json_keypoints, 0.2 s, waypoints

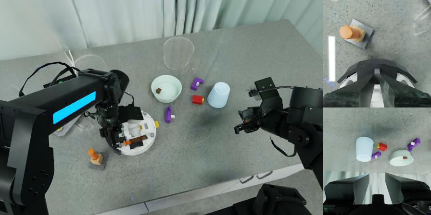R 246 -296 211, 71 6 -70, -9 100 0, 28. L 337 98 102, 0 15 -99, 100 6 1, 8. Camera 28 15 713, 50 -15 -85, -26 -96 1
{"right": {"points": [161.2, -303.9, 295.1, 248.4, -320.3, 210.8, 243.9, -272.1, 210.7]}, "left": {"points": [336.8, 80.0, 220.3, 350.8, 98.7, 101.7, 322.9, 97.1, 101.5]}}

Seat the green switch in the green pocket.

{"right": {"points": [161.2, -304.1, 295.2, 248.4, -320.9, 210.7, 243.9, -271.8, 210.7]}, "left": {"points": [336.7, 97.9, 220.5, 347.7, 100.9, 100.6, 327.7, 99.9, 100.4]}}
